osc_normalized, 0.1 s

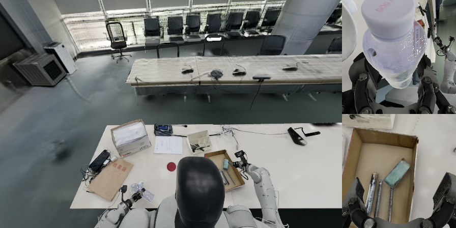R 450 -444 176, 73 32 -60, 38 -92 -2, 120. L 212 315 150, 70 -62 -35, 7 -43 90, 64. Camera -53 70 1305, 68 2 -73, 1 -100 -2

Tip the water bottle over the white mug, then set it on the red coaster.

[0.000, 0.000, 0.000, 0.000, 0.000, 0.000, -1.00, 0.012, -0.002, 0.012, -0.059, 0.043, 0.031, 0.61]
